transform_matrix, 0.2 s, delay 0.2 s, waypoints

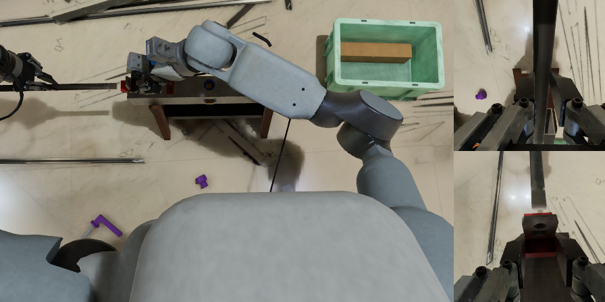R 418 267 317, -1 71 -70, 100 1 -1, 28. L 419 464 319, 0 -26 -97, 100 1 0, 14. Camera 101 26 1196, 16 0 -99, -2 -100 0
right matrix: -0.005 1.000 -0.013 0.418 0.703 0.013 0.711 0.267 0.711 -0.005 -0.703 0.317; gripper: 0.028
left matrix: -0.007 1.000 0.003 0.419 0.966 0.007 -0.257 0.464 -0.258 0.001 -0.966 0.319; gripper: 0.014

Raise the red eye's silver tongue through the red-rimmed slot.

right matrix: -0.007 1.000 -0.018 0.420 0.706 0.018 0.708 0.284 0.708 -0.008 -0.706 0.317; gripper: 0.000
left matrix: -0.006 1.000 0.004 0.420 0.967 0.007 -0.256 0.464 -0.256 0.003 -0.967 0.319; gripper: 0.000
